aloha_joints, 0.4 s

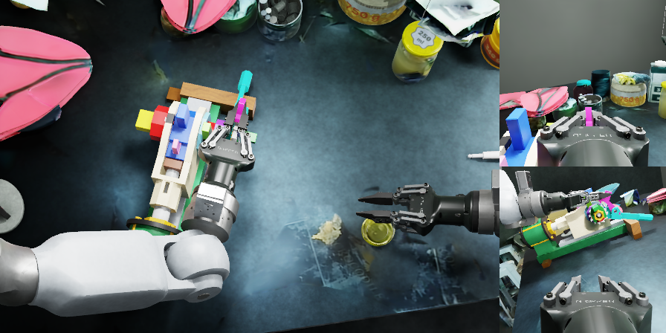R joints -58 22 -25 80 66 19 -55, 352 -233 73, 34 90 -27, 83 -42 -36, 28. L joints -4 -62 95 -102 -73 -26 -58, 548 -62 164, 87 -44 -23, -46 -88 -6, 10. Camera 91 33 1278, 30 -7 -95, -23 -97 0
[-0.065, -1.090, 1.653, -1.774, -1.271, -0.449, -1.015, 0.10, -1.011, 0.386, -0.432, 1.388, 1.158, 0.332, -0.964, 0.28]

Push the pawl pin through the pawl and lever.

[-0.065, -1.090, 1.653, -1.774, -1.271, -0.449, -1.015, 0.00, -0.827, 0.329, -0.415, 1.194, 0.934, 0.271, -1.158, 0.27]
